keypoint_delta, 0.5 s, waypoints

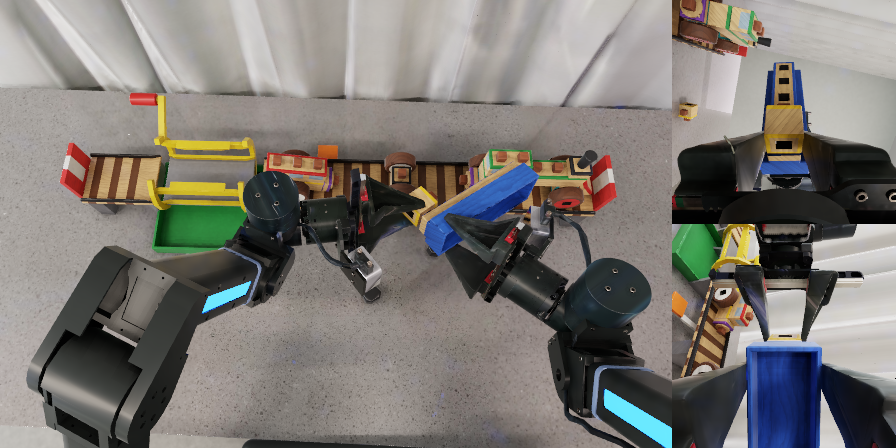R 136 589 193, -76 17 63, -1 -97 25, 52. L 95 597 227, 99 4 11, 2 -98 21, 31. Camera 845, -1 94 33, 100 1 0

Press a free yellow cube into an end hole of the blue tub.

R497497502501459513502537492 L512498486502524450502464462
